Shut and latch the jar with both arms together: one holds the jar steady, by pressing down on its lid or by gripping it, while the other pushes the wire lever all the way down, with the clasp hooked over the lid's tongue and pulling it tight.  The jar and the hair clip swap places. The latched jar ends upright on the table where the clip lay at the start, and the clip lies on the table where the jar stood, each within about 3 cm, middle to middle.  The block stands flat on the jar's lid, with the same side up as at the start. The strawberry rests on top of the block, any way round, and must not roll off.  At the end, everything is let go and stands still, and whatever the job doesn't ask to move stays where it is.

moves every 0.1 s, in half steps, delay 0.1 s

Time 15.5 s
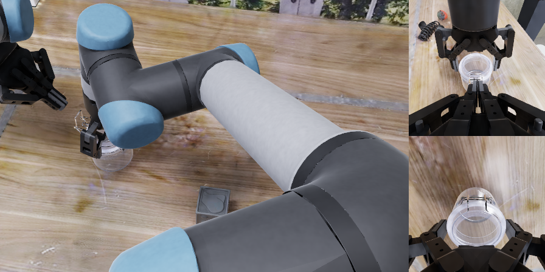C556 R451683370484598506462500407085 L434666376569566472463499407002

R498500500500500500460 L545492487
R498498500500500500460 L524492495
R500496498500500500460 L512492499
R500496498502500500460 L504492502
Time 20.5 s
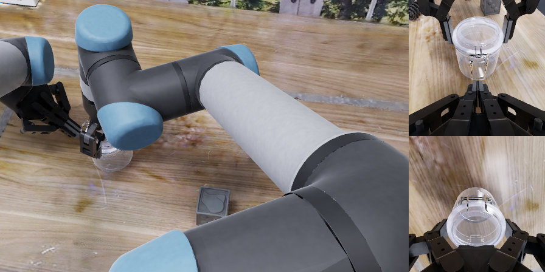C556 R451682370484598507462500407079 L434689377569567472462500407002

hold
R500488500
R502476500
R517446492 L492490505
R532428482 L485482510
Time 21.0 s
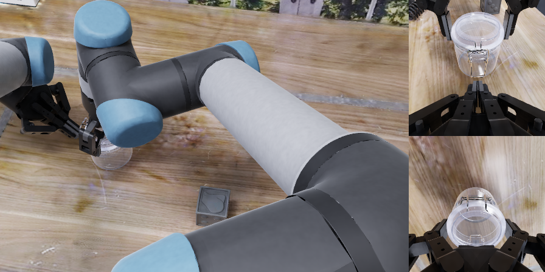C556 R452680369484598507462500407079 L434689376569567472463500407002

R571422464 L506478517503502506540
R599436449 L532480521505504511540
R624458436 L581484525512506521540
R627474432 L612488528515506529540
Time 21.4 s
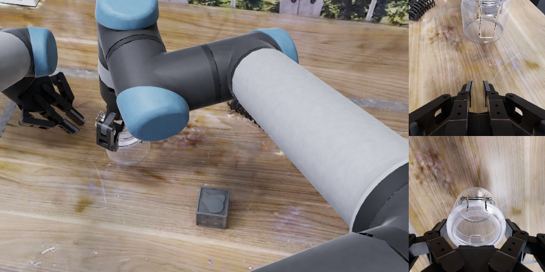C556 R464667362484598507462501407079 L437685379565571472461500408023

R629488432 L640492533518508534540
R629490432 L647492534518508536540
R629492432 L651494534520510536531
R631492431 L651492534520510536518
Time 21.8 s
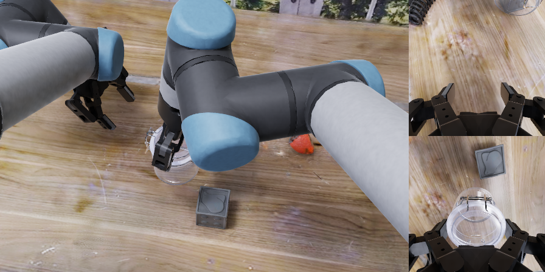C556 R487663350484598507462500407079 L460684385547585478457501410073

R631496431 L651492534520510536506
R631500431 L651490534520508536500
R629508430 L651494534520508536500
R627514430 L651496536518510536500
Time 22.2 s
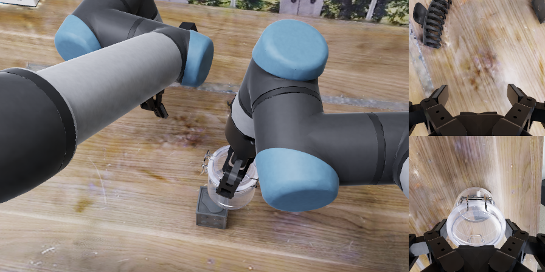C556 R511662337484598507462501407079 L487682391525596488451502413085

R614522437 L638498531516510534500
R601526445 L624500527515508531500
R568524462 L586502517510504521500
R546518475 L560504512507504513500
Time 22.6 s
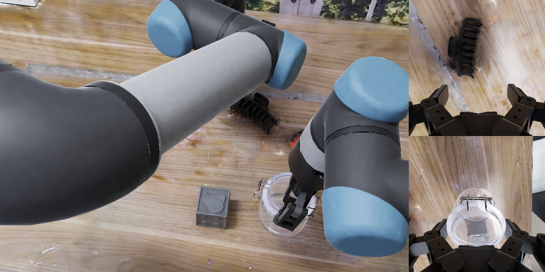C556 R531666327484598507462501407079 L510681397504600498446501416085

R519510490 L528506503503502506500
R511506495 L516506500
R504504498 L506506497
R502504498 L506506497
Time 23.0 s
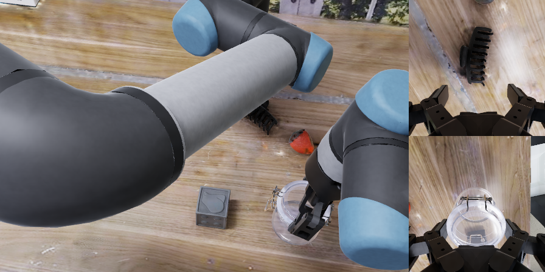C556 R535667325484598507462501407079 L515681398500600500446501416085

R502504498 L506506497
R502504498 L506506497
R502504498 L504504500
hold
hold
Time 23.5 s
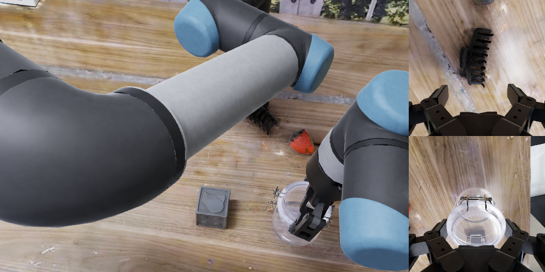C556 R535667324484598507462501407079 L516681398500600500445500416085

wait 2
L504518500
L506534501
L508558501
L508572501
L504562500
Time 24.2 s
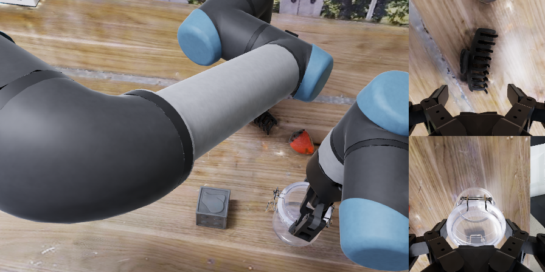C556 R535667324484598507462500407079 L517690398500600500445500416085

L502542500500498500500
L500520500500498500460
L500516500500498500460
L498502498498500500460
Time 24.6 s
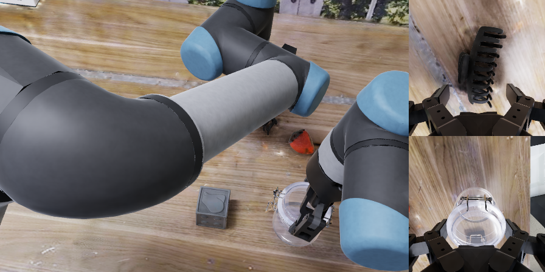C556 R535667324484598507462500407079 L518696399500600500446500416066

L498492498500500500460
L498490500500500500460
L498492502500500500461
L498494502500500500466
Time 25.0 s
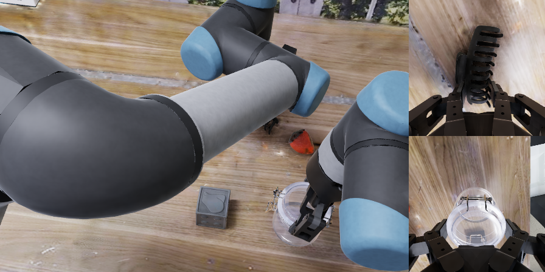C556 R535667324484598507462500407079 L518695398500600500446500416035

L498496500500500500466
L498498500502500500466
L498496502
L498496502
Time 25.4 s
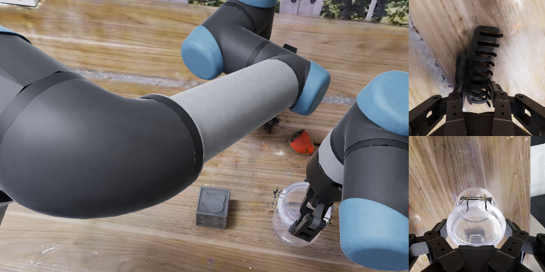C556 R535667324484598507462500407079 L518695398500600500446500416035

L500496502
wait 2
R499490506 L498484500
R497478512 L496470498
R493472547 L462458488
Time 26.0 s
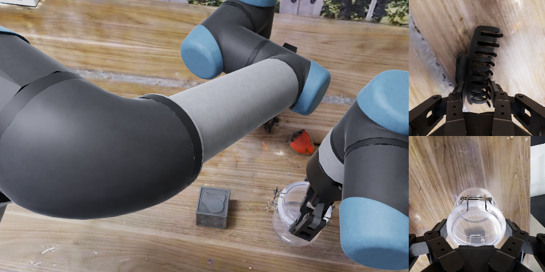C556 R535666325484598507462500407079 L517693398500600500446500416035

R488472578 L429454478
R482488615 L383464464
R478502629 L365476458
R477518641 L352490454
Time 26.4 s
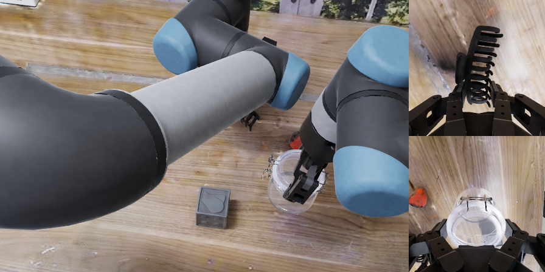C556 R533663340484598507462500407079 L503687393500600500446500416035

R477520641 L352494454
R477524641 L352496454
R475524642 L352496454
R477530639 L354498453
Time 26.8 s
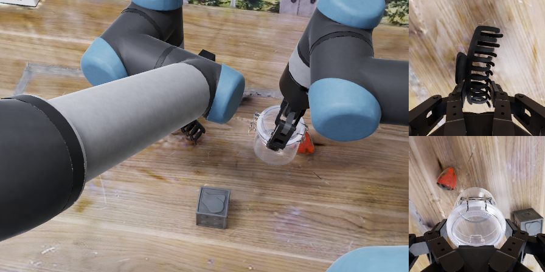C556 R529668369484598507462500407079 L473685384500600500446500416035

R477534637 L352500452
R480546613 L366516456
R482554592 L383532462
R489554549 L429546478
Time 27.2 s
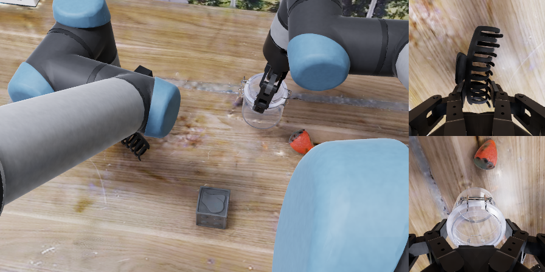C556 R526674389484598507462500407079 L451687377500600500446500416035

R493546525 L464548488
R496530502 L492536497
R496520500 L496528496
R496508498 L498514498
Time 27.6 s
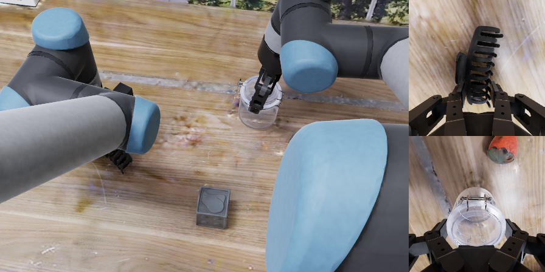C556 R525682394484598507462500407079 L444693375500600501446501416035

R496504498 L498512498
R496500500 L498506498
R496500500 L498506498
L500506498
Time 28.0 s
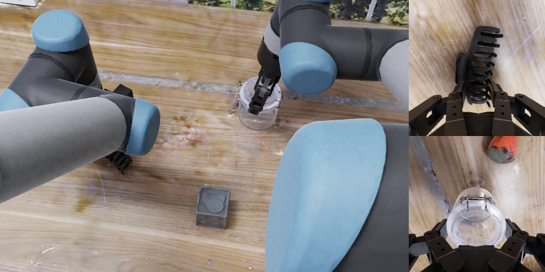C556 R525683394484598507462500407079 L444694375500600501446501416035

L500506498
L500504498
hold
hold
R500500500500500500514 L500502500498500500540
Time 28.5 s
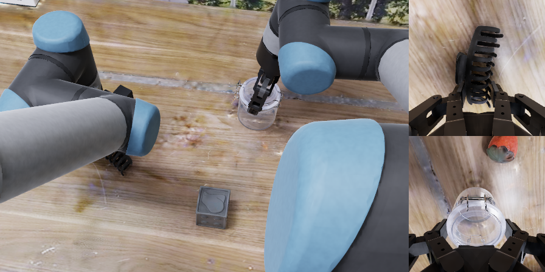C556 R525683394484598507462500407079 L444695374500600500446500416035

R500498500500500500506 L500500500498500500540
R500496500500500500506 L500498500500500500540
R500494500 L500494500500500500540
R500480500 L500482500500500500528
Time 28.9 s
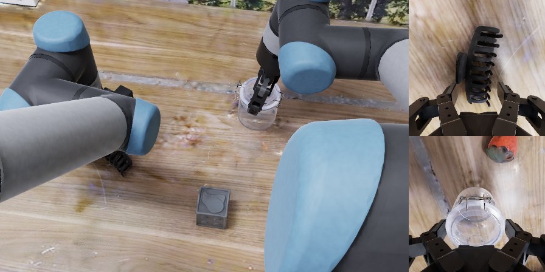C556 R525683394484598507462500407085 L444695374500600500446500416064

R500464500 L500470502500500500515
R511434491498508496500 L506448499500498498500
R522416482495518492500 L511432495500494496500
R553444452493530487500 L545434471497486490500
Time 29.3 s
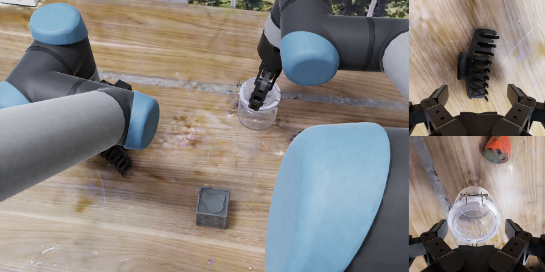C556 R526674392486599505458499409085 L445688373501600499447499415085

R579486429492534485500 L577446451496482484500
R592532418492536483500 L607466430494478481500
R586546424492536485500 L614476423494476481500
R560542445495526489500 L620484419494474481500
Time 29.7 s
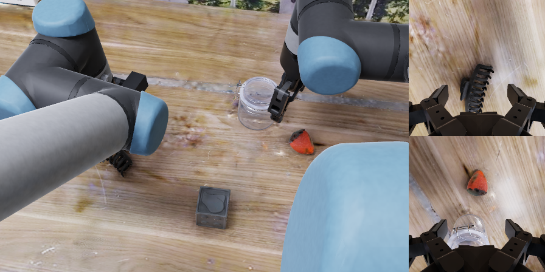C556 R540678378497600501439499421085 L461681362512599496459501409085

R542526463497518492500 L622486418494474481500
R521508486500508496500 L622488418494474479500
R511500493 L622488418492474479500
R504492500 L607488428494478481500
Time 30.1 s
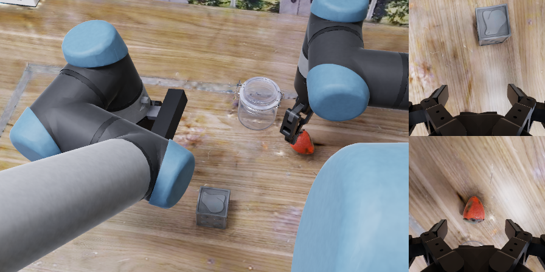C556 R545682374500600499433499426085 L482680348525597495476501403085

R504494500 L594488436494480485500
R504494502 L564492457497486488500
R504494502 L545492469497492492500
R502496500 L521494488
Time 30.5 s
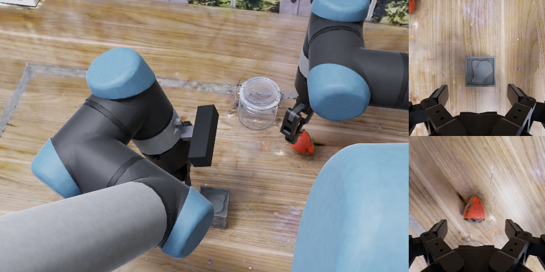C556 R545682374500600499433499426085 L495679339533594495485500401085

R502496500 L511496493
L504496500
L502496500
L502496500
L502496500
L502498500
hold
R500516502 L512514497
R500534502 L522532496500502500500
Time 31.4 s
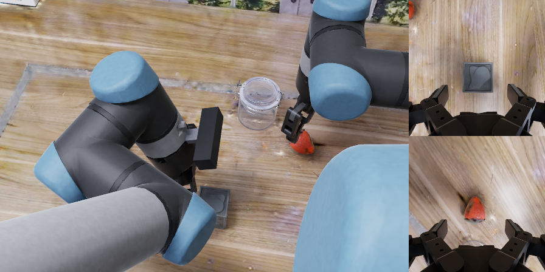C556 R545681374500600500433500426085 L497679338534594495485500401085

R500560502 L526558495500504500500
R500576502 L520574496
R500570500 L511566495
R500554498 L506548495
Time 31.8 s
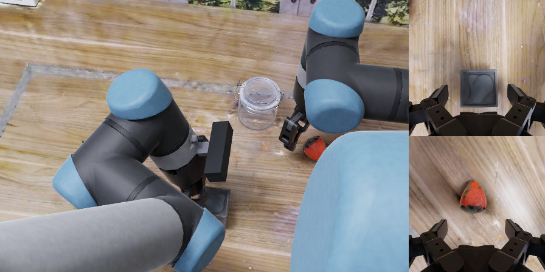C556 R546690375500600500433500426085 L501688337534594495484500401085

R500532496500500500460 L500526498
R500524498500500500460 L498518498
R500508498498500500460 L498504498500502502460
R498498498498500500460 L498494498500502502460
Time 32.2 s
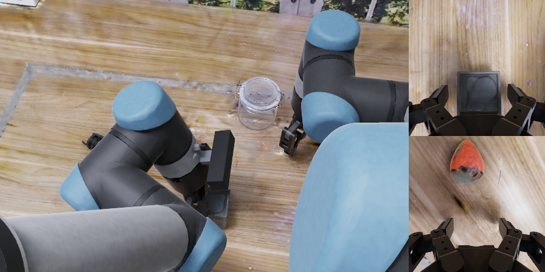C556 R546695375501600501433501426060 L502692337534594494484500401084

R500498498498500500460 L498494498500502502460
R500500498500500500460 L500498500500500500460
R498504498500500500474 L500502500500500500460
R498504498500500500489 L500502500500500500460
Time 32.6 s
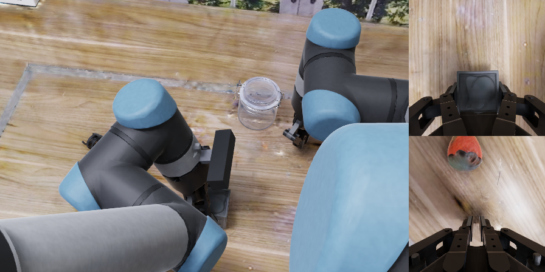C556 R546694374500600500433500426006 L501691337534594494483500401052

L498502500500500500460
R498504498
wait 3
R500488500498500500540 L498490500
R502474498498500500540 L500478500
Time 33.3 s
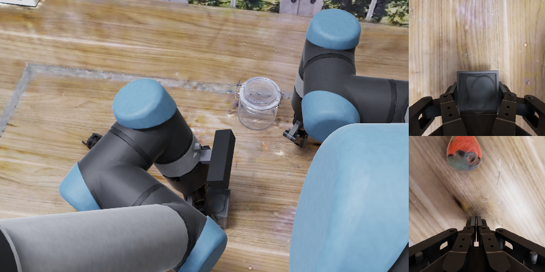C556 R546694374500600500433500426002 L501691337534594494483500401052

R532452480500504500540 L506446515500492500490
R560438461502510500540 L513424531500486500490
R591440446502514500540 L529408567500480500490
R596452441500514500540 L540410592500478500490
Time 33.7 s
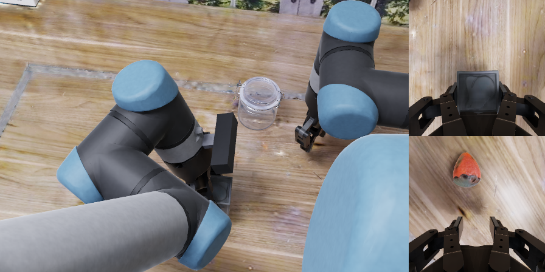C556 R552686370500600500430500428046 L503682340534594496488500401052

R577470453500510500533 L549424617500474500490
R553478466500506500520 L552440623500474500490
R523490485502502500508 L552456627500474500490
R511492495 L552458629500476500490
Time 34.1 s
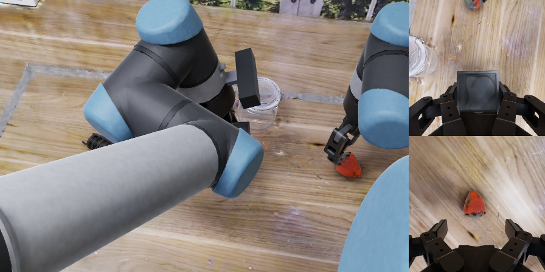C556 R565682361500600499426500433085 L513668364534594502505500400052

R502496502 L552464629500474500490
R504494502 L552468629500476500490
R504494502 L546490612500478500490
R502494500 L538510594500482500490
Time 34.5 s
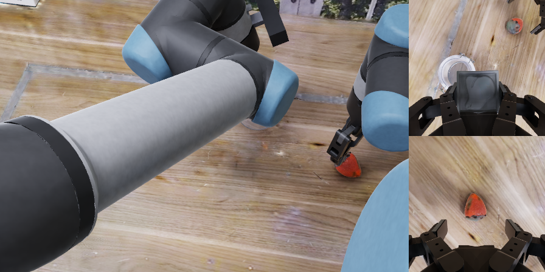C556 R565682361500600500426500433085 L522662384534594506519500402052

R502496500 L520532554500486500490
L507538527500492500490
L498530504
L498520504
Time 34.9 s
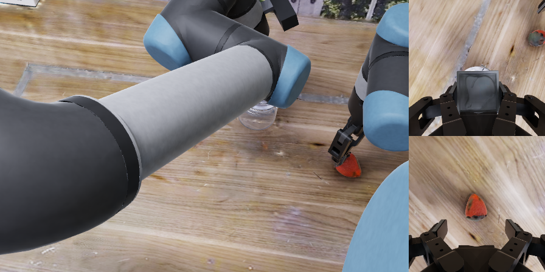C556 R565681361500600500426500433085 L526668393533594509526500403052

L498510500
L498508502
hold
hold
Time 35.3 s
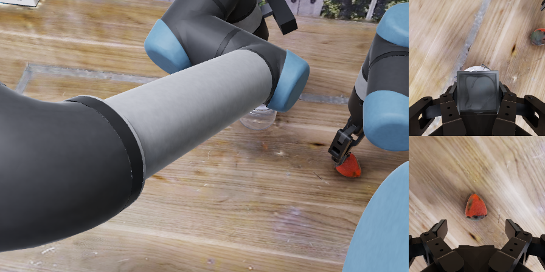C556 R565681361500600500426500433085 L526669393533594509526500403052

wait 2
R502516500
R504534498
R504560496
R503576494
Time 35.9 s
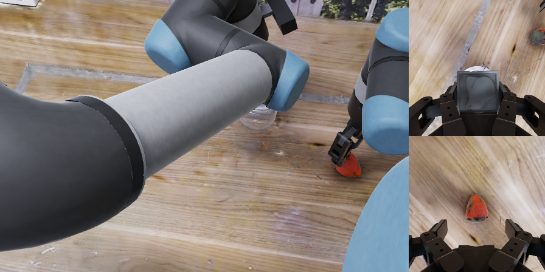C556 R566685361501600501426501433085 L526669394533594509526500403052

R502568496
R502552496
R500532498498500500460
R500524496498500500460
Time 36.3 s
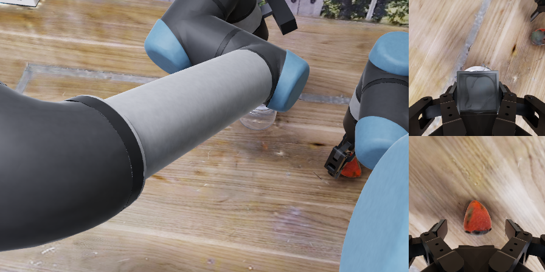C556 R566694361501600501426501433083 L526669394533594509526500403052

R498508496498500500460
R498496498498500500460
R498496498498500500460
R500500500498500500460
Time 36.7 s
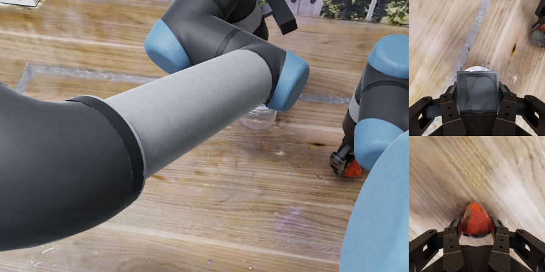C556 R566694361500600500426500433037 L526669394533594509526500403052

R498502498500500500463
R498502498500500500464
R498504498500500500464
hold
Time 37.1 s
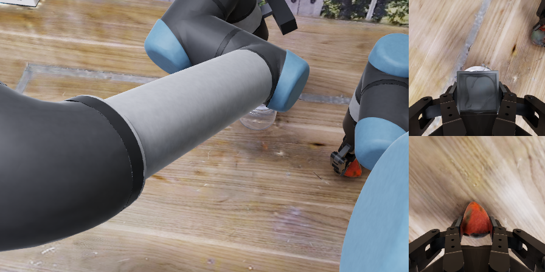C556 R566694361500600500426500433036 L526669394533594509526500403052

hold
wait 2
L498500500500500500533
L498498500500500500533
R500488500 L500496500500500500533
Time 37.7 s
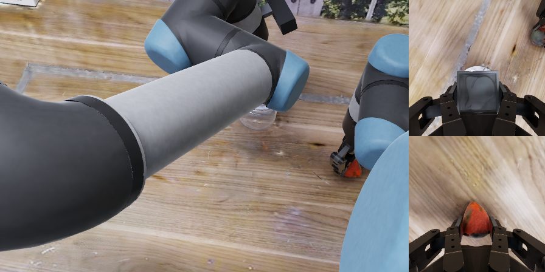C556 R566694361500600500426500433036 L526669394533594509526500403061

R498474502 L500494500500500500524
R482442516 L500480500500500500512
R467420528 L500468500
R441398549 L486440498
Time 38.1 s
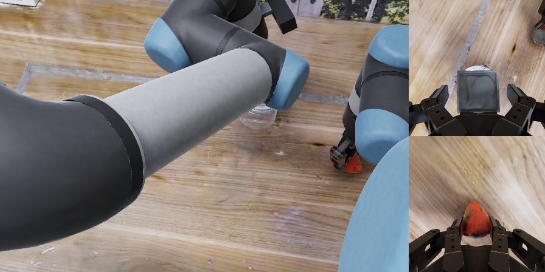C556 R564689362500600499426500433036 L526668394533594509526500403085

R426392560 L472420497
R411390572 L427412492
R411394574 L394416489
R409398574 L380432485
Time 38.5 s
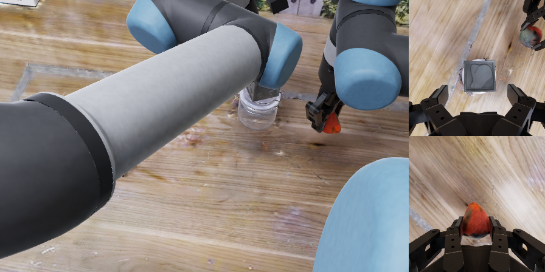C556 R551670373500600500426500433036 L517656393533594509526500403085

R409400572 L390442486
R409412572 L422462488
R411426570 L447470492
R428476558 L477484494
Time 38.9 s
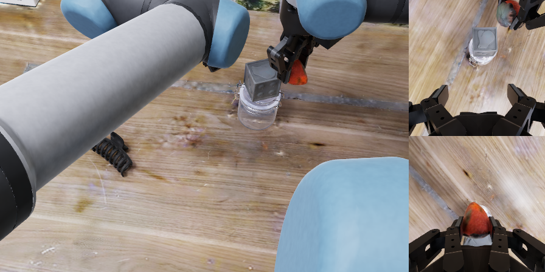C556 R532651388500600500426500433036 L499648391533594509526500403085

R444514544 L489488495
R472546523 L500494496
R487546509 L500492496
R498536500 L500492498
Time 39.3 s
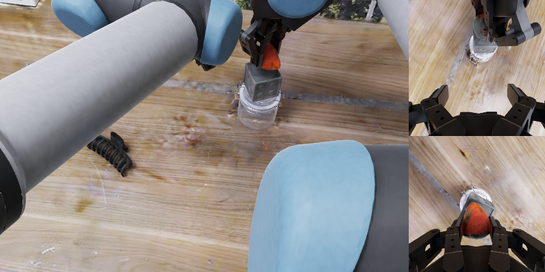C556 R525655394500600500426500433036 L497647391533594509526500403085

R500524500 L500494498
R500512500
R500506500
R500504498
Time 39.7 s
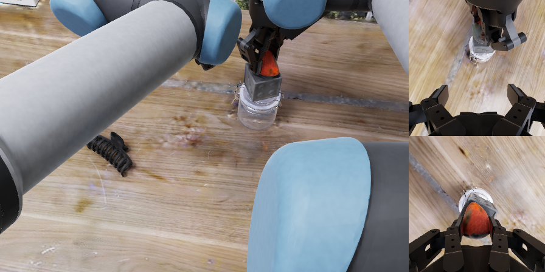C556 R525658394500600500426500433036 L497647390533594509526500403085

hold
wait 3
R500502498500500500540
R500500498500500500540
R500498498498500500540
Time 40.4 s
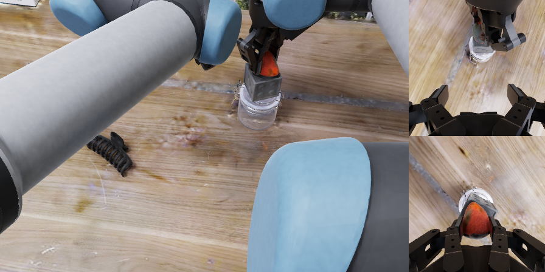C556 R525659394500600500426500433041 L497646390533594509526500403085

R500496500498500500540
R500484500500500500527
R500476502502500500515
R506450497
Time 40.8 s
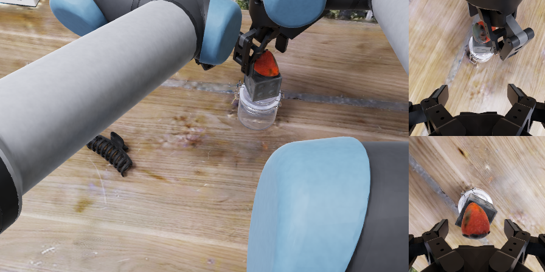C556 R525658394500600499426500433083 L497646390533594509526500403085

R510430495
R538414478
R563412465
R576422458
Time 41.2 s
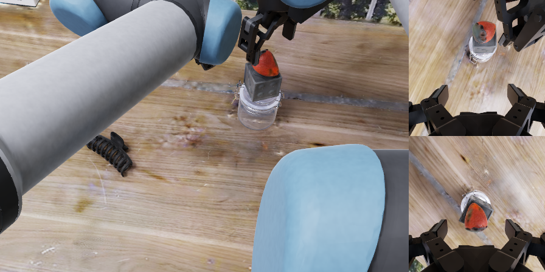C556 R529647391500600499426500433085 L497646390533594509526500403085

R570436460
R551458470
R538470478
R519482490
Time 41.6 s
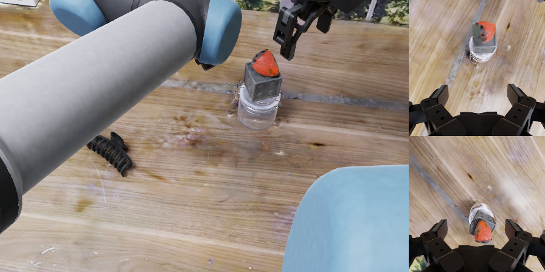C556 R540638385500600499426500433085 L497646390533594509526500403085

R510488495
R504492500
R504492500
R504492500
R502492500
R502494500
